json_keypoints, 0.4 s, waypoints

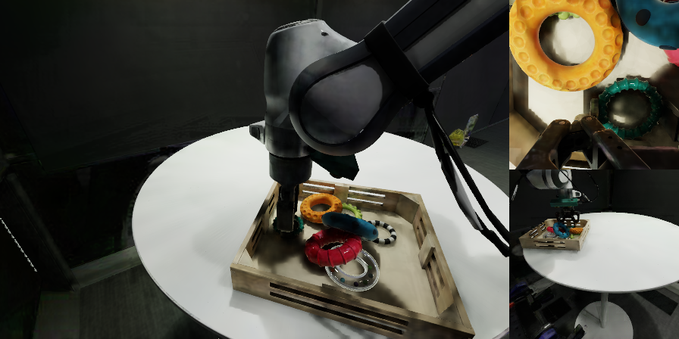R 573 325 15, 0 0 -100, -72 70 -1, 62. Camera 277 566 357, 76 -43 -49, -51 -86 -4
{"arm": {"points": [572.0, 325.6, 135.3, 601.8, 296.6, 15.6, 543.2, 353.8, 15.1]}}

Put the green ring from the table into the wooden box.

{"arm": {"points": [573.3, 324.8, 158.9, 606.7, 291.8, 38.8, 539.0, 357.8, 39.1]}}
